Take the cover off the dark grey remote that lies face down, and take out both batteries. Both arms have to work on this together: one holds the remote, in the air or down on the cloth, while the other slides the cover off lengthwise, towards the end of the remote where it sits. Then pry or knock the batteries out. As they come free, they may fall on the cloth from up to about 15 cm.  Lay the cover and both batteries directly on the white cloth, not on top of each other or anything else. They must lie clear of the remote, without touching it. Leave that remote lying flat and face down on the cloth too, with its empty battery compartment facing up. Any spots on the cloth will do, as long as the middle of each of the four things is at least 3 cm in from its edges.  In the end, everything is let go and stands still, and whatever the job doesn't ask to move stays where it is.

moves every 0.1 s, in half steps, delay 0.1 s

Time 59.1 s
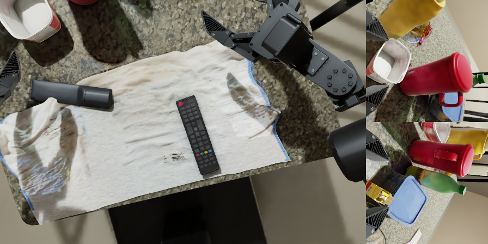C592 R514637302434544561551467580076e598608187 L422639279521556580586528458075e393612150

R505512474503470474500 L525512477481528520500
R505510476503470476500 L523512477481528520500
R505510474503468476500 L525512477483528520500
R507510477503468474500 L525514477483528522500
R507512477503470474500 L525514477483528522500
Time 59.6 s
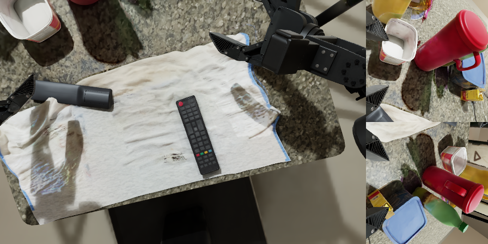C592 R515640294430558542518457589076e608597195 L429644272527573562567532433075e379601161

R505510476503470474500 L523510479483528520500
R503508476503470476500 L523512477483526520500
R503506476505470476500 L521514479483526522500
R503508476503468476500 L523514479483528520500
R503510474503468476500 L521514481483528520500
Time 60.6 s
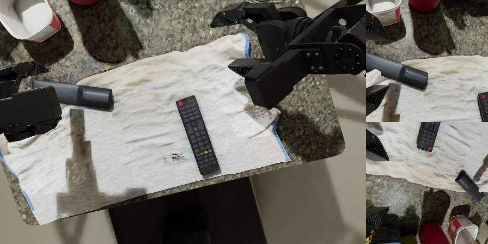C592 R517645280448585510450460577076e616577216 L440654259517597520515517403075e372586194

R501502490504482486500 L509514493492516513500
R499500492502486488500 L507514495492514511500
R502504486502480484500 L507520493488516513500
R496502487504480488500 L509518495490518513500
R497500496503490494500 L502510498495510507500
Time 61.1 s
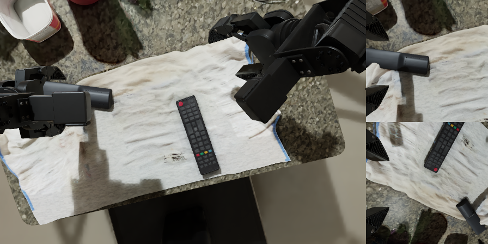C592 R517646276459591503432467565076e614577222 L442659256508599508498508400075e376582206

R497500496501492494500 L500508500495508505500
R499502492501490492500 L500512500493508507500
R497500492501488492500 L502514500493510507500
R499502492501488492500 L502514500495512507500
R497502494503488492500 L502514500495510507500
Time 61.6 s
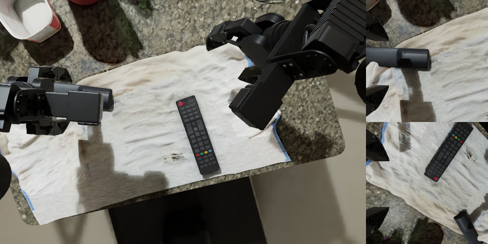C592 R518647274465594500424472559076e612580224 L443662256502600502489502401075e378580212

R499502496501492496500 L502508500495506505500
R496498497
hold
hold
hold
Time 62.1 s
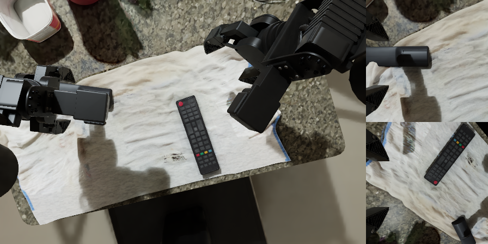C592 R518647274467594499422473556076e610583225 L443663256500600500487500401075e381581215

R501504490501486490500 L513518510500502500491
R503508478503474480500 L524536517500502500491
R497508477505470478500 L525548511500500500493
R495506479505470478500 L517552508
R494502487502482488500 L508534501
R493504489502482488500 L502522498
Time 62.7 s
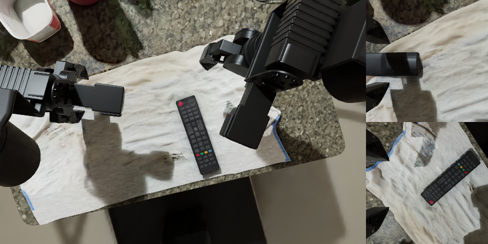C592 R518649268485599496408487536076e605588230 L447673259500600500486500401067e385585217

R502510482503474480500e477504533 L502520500
R497510477503468480500e475502539 L500524498
R503510480505468476500 L500524498
R495506489504482486500 L500516498
R493506489501484490500e484492526 L502506498500500500470
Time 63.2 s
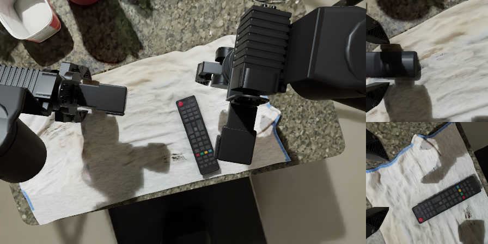C592 R519652263503600497401504514076e599591237 L447677259500600500486500401067e386587217

R502508488502482486500e486486532 L502502498500500500470
R503508490502480484500 L500502498500500500477
R499506496501488492500 L500502498500500500492
R497508496501490494500 L500502498500500500492
R503510494502486488500e486484526 L500502498500500500492
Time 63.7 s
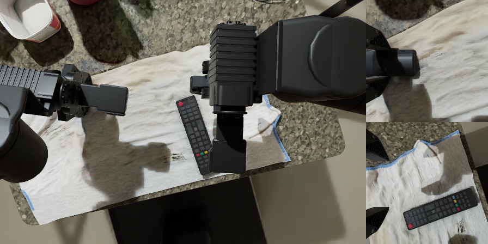C592 R520654261514599499401514501076e595590242 L447678259500600500486500401045e386588217

R499512492502482486500e481476538
R500508498504484488500
R500504502503492496500
hold
hold
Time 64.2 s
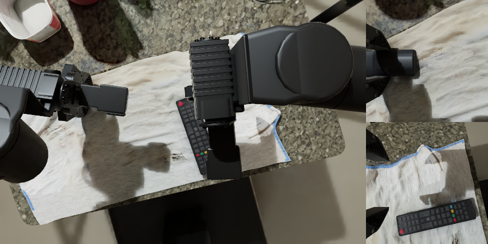C592 R519655260520598502402520491076e592588247 L447678259500600501486501401045e386588217

hold
hold
L504494503498510500490
L507488505498520500490
L515484496500528502490
L522482487504532503490
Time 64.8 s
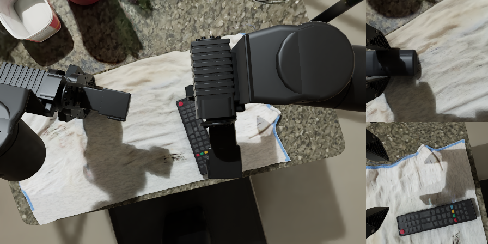C592 R520655260520598502402520491076e592588247 L449677258500600499474499403045e386586218

L532486474502536500490
L532490472500536498490
L530492474500536500490
L530492474502536500490
L532492472502536500490
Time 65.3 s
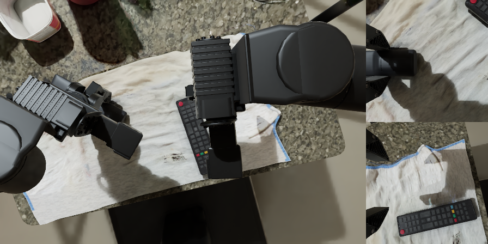C592 R520656260520598502402520491076e592588247 L457675250500600500444500417045e386582220

L530494472502534500490
L530496474502534500490
L527498475500532500490
L520498486500522500490
L513500492502518500490
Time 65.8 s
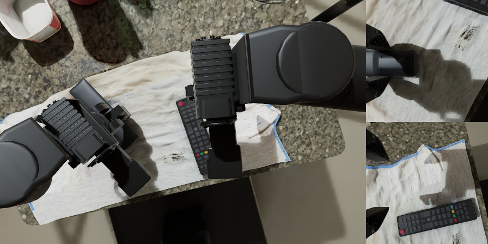C592 R520656260520598502402520491076e592588247 L464675242500600499424499435045e388580223

L513502494502518500490
L513502492500516500490
L510502497502512500490
L510502499502510500490
L506504501502506500490
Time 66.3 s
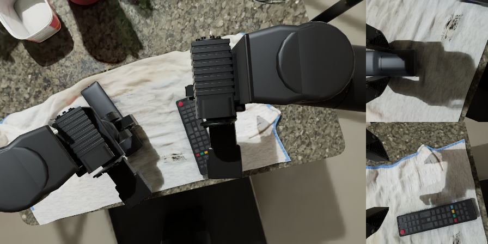C592 R520656260520598502402520491076e592588247 L467676239500600499417499444045e390580225

L503508506
L501508506
L501504506500500500522
L499502504500500500522
L501500504502500498517
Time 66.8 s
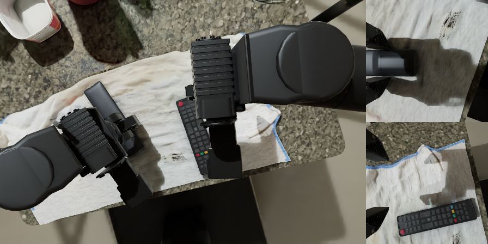C592 R520656260520598502402520491076e592588247 L467678239499600499416499446054e391581225

L501498504502502498507
L499498504
L499498506
L499498506
L499498504
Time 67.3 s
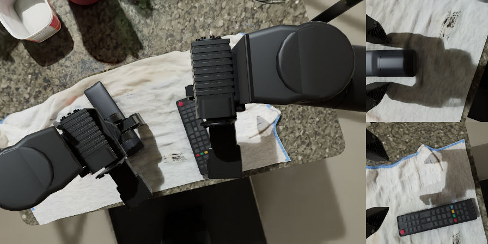C592 R520656260520598502402520491076e592588247 L467678239500600500416500446066e390580225

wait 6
R496500497 L500474502
R494500497 L497450504
R491500495 L497452508493490489500
R487502494498500498500e487480522 L493466509485478480500
R479502491e480480532 L484478516483474478460
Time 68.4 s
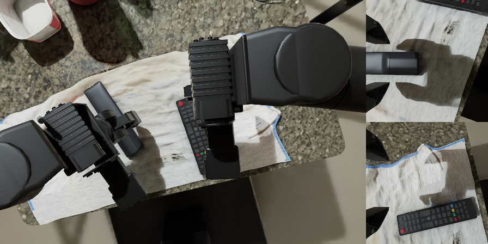C592 R518656259521598501403521492076e590588248 L466670240507600494420502441066e385577221

R473500492 L482484518483476476460
R458504484500498498500 L477490519483476476460
R448506479 L475492521483474476468
R437508474500498498500e434498544 L475496519485476478479
R433508475501498496500e423490548 L475498519485478480490
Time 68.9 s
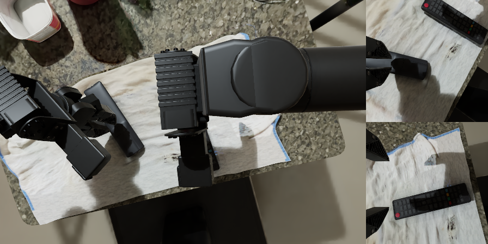C592 R508657255523597502403523492076e581588255 L461666245532593484436508424007e375576210

R452504484 L484500512490484487500
R452504484501498496500 L484502512489486489500
R440506478e424496528 L487500508486484482500
R441506476501498496500e426490529 L480502514490484485500
R444506479 L481502510490484487500
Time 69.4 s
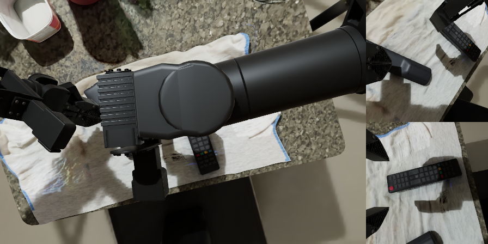C592 R494659251526597502404526492076e563587263 L457666248547586480448508415003e373577204

R437506475501500496500 L485500510486484484500
R437506474e417490515 L482502512488484484500
R437506474501498496500e413480515 L482502512488484486500
R434506477501498494500 L483502510486482484500
R437506475 L483502510488484484500
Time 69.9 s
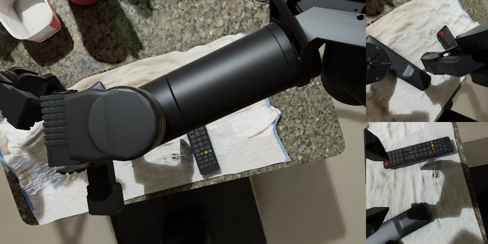C592 R478661245529596502405529492076e544585266 L453665252563575479462505408003e372579201

R445506477501498496500e425482500 L481504508488486486500
R453508478e427472500 L485500508488486486500
R457502488 L487500506489488489500
R467502490 L489502505493490491500
R479502489500500498500e464474501 L494502501497494496500
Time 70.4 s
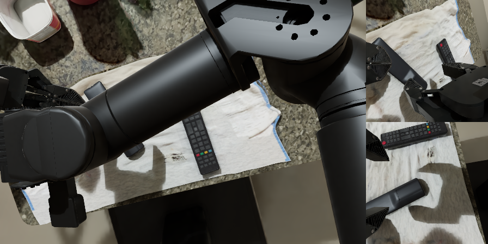C592 R467662241531595503405531491076e529582265 L450664254573566481474501404003e372582199

R483502488e464466501 L498504498
R482500498
R482500496
R485502492
R485502490498500498500e476490495
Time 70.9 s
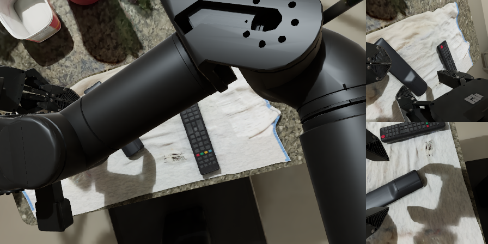C592 R463663240532595503406532491076e523579264 L449664254573565481475500403003e372582198

R485502488e483512490
R484500496
R491502489
R495500489
R497498494
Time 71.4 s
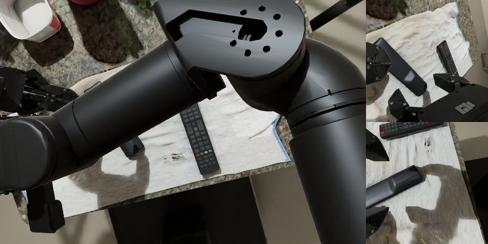C592 R460663239533594503406533492076e521582263 L449665254573565481475500403003e372582198

R497498494
R499500494
hold
hold
hold
R500506498500500500465 L511510511
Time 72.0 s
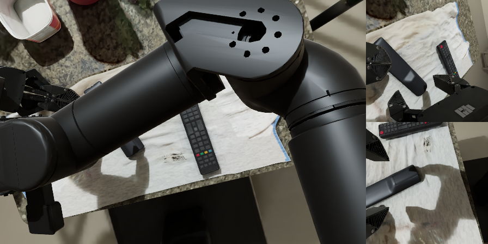C592 R460663238533594502406533491076e521582262 L449665254574565481475500403003e373583199

R504514497500500500465 L521522521
R507518495500500500472 L524530519
R509518495500500498488 L514532514
R506512497 L509524509
R504514499 L503518504
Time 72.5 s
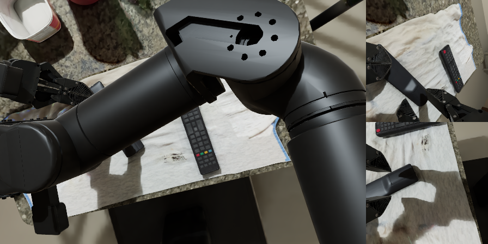C592 R461666237533594503406533491041e521584262 L454671258574565481475500403003e376587203

R504518497 L500518500
R506514497 L498512500
R504512499 L498508498
R504514499 L497508496
R504514499 L497510496
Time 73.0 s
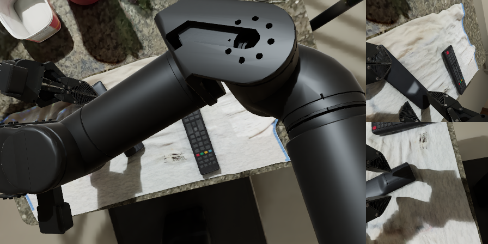C592 R462669236533594503406533491041e521585261 L454673258574565481475501403003e378588204

R504514501502500500500 L495512493
R502516502 L495514491
R504514499 L493516491
R502510498 L493514491
R502504500 L493514491
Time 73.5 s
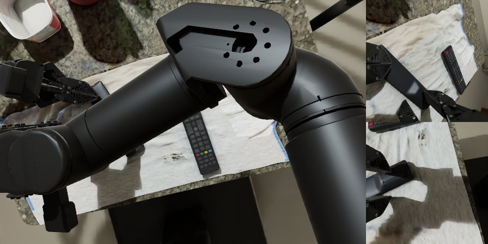C592 R463672236533594503406533491041e521587261 L454673259575564482475502403003e378589204

L493514491
L493514491
L493514491
L493514491
L493514491
L493514491
R502508500 L493516489
R504516503 L493518489
R504518501 L493518489
R504516501 L493518489
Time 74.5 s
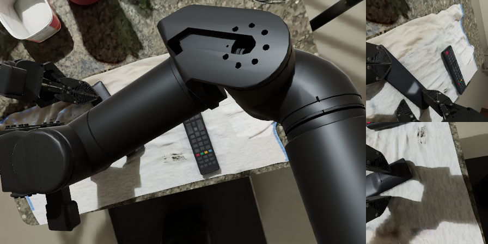C592 R463674236533594504406533491041e521587260 L454673259575564482475502403003e378589204

R507512493e500496502 L493518489
R510510487 L491518489
R515508482 L491518489
R517508478e501492504 L493518489
R517508478e501490506 L493518489
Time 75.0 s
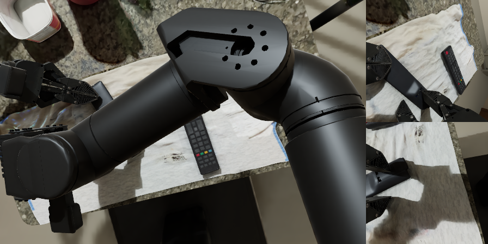C592 R464675234532595504406532492042e522587260 L454673258575564482475502403003e378589204

R519508480 L491518489
R519508476 L491518489
R521508477 L491518491
R519508480e499494504 L491518491
R519508480e499492504 L491518491
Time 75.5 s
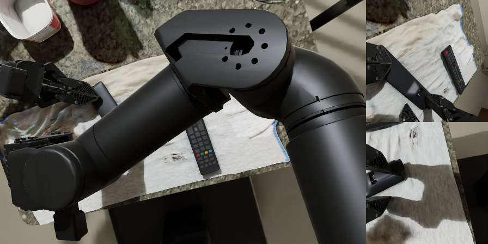C592 R465675232531595504405531492042e522587261 L454673258575564482475502403003e378589204

R521508479 L489518490
R519508478 L489518490
R516508484 L489518490
R514508488 L489518490
R514508488 L489518490
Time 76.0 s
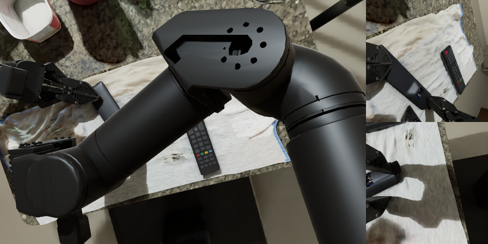C592 R466675230531595505405532492042e523586262 L454673258575563482475502403003e378589204

R511508489 L489518490
R511508489 L489518490
R511508489 L489518490
R511508489 L489518490
R511508489 L489518490
R507496495 L489518490
R500484500 L489518490
R506476497493486507500 L489518490
R508472497489474519500 L489518490
R521478495489470521500e556466532 L489518490
R523482491491470521500e557468526 L489518490
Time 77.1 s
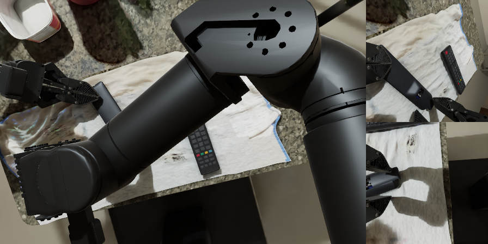C592 R468670227522598502406521475041e529583265 L454673258575563482475502403003e378589204

R532490488491468519500 L489518490
R532498488492470517500 L489518490
R523500495495482509500 L489518490
R516506498495484509500 L489518490
R510512497494482513500e538506499 L489518490
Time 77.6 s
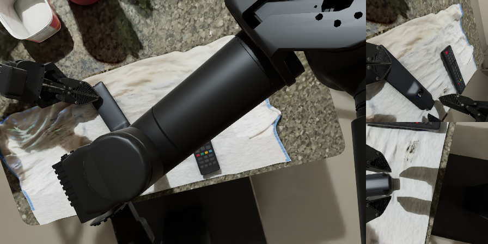C592 R474670224507600498412505452041e541579268 L454673258575563482475502403003e378589204

R514514500495484509500e536510499 L489518490
R509510495495490505500 L489518490
R502508502 L489518490
R502512502 L489518490
R500516502 L489518490
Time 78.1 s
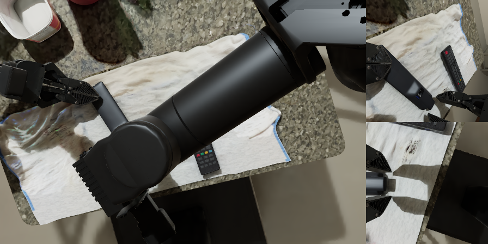C592 R475673224502600496417500445041e546580268 L454673258575563482475502403003e378589204

R500516502 L489518490
R500510500500500500477 L489518490
R500504500500500500477 L489518490
R500500500500500500482 L489518490
R498500500500500500493 L489518490
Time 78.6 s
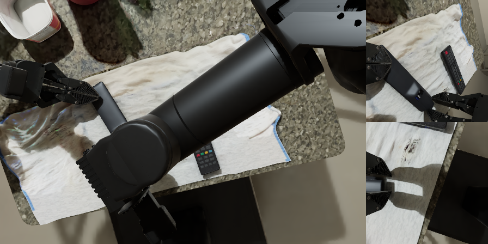C592 R476675224502600496416500445024e546581268 L454673258575563482475502403003e378589204

R498500500500500500494 L489518490
R498500500500500500494 L489518490
R498500500500500500504 L489518490
L489518490
L489518490
L489518490
L489518490
L489518490
L489518490
L489518490
R505500493 L489518490
R510500485 L489518490
R515500478 L489518490
R518502472 L489518490
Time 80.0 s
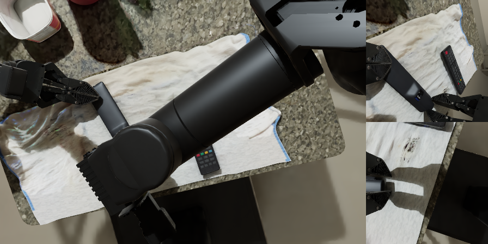C592 R476675222502600496416500445024e546581268 L454673258575564482475502403003e378589204

R512490485 L489518490
R509476493 L489518490
R519464511e532490502 L489518490
R531458524502504500500e552482505 L489518490
R542480530 L489518490
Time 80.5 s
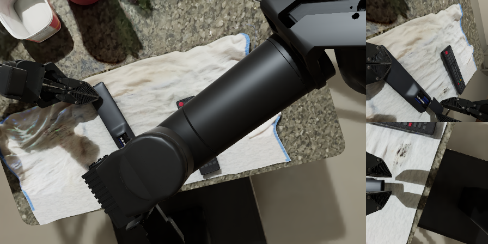C592 R481669222503600496416500446024e551580268 L454673258575564482475502403003e378589204

R544502530500504500500 L489518490
R537510523 L489518490
R524518515 L489518490
R515524508502502500500 L489518490
R513526508 L489518490
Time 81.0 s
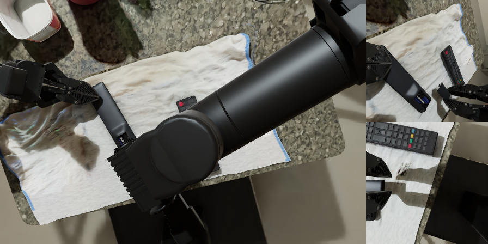C592 R487671227502600497415500447024e559578268 L454673258575564482475502403003e378589204

R512522504 L489518490
R512518504 L489518490
R510516503 L489518490
R508516501 L489518490
R506516501 L489518490
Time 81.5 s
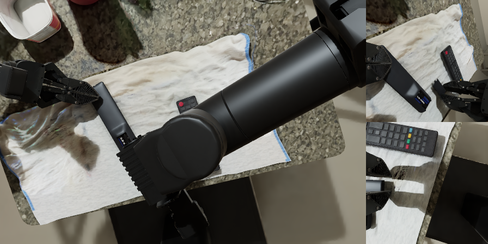C592 R489675227502600497415500448024e560579267 L454673258575564482475502403003e378589204

R504514499 L489518490
R504508499500502500514 L489518490
R502504498500500500511 L489518490
R502502498498500500508 L489518490
L489518490
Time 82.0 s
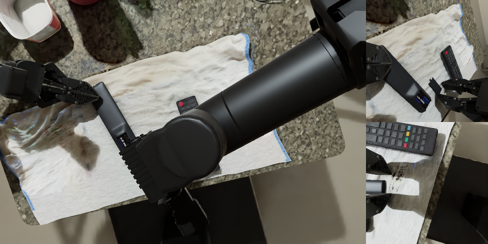C592 R489677227502600496414500448034e561580267 L454673258575564482475502403003e378589204

L489518490
L489518490
L489518490
L489518490
L489518490
L489518490
L489518490
L489518490
L489518490
L489518490
L489518490
R500474500 L489518490
R500446502 L489518490
R478446511503514496510 L489518490
R459460517505530491510 L489518490
